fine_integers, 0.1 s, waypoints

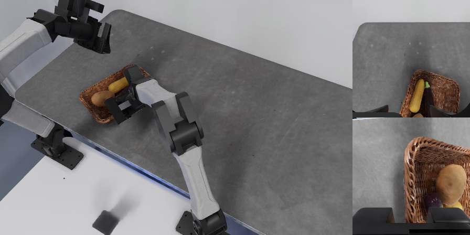R 284 167 44, -7 57 -82, 32 79 52, 11. L 332 307 242, 74 1 -67, 0 -100 -2, 74. Camera -221 -313 895, 52 28 -81, 48 -88 0
28398,16733,4399,-4292,-28157,-8589,1149,33195,30727,24187,-28582,184,-12655,7400

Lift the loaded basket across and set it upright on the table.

28195,17687,4194,-3778,-28101,-8994,0,33179,30720,24134,-28599,185,-12628,7400
